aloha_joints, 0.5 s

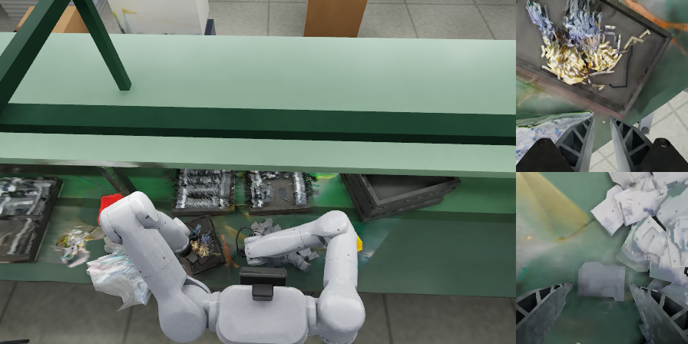R joints -17 -78 -30 -99 141 -5 -62, 304 48 14, 25 5 -97, 18 -98 0, 58. L joints 136 61 -77 -123 -109 11 -1, 247 317 104, 0 1 -100, -63 -78 0, 15. Camera -103 -2 1382, 52 3 -86, 4 -100 -1
[2.372, 1.057, -1.343, -2.146, -1.910, 0.196, -0.024, 0.19, -0.298, -1.366, -0.527, -1.734, 2.466, -0.095, -1.074, 0.70]

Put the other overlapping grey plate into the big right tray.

[2.372, 1.057, -1.343, -2.146, -1.910, 0.196, -0.024, 0.20, -0.310, -1.372, -0.532, -1.711, 2.458, -0.089, -1.062, 0.40]
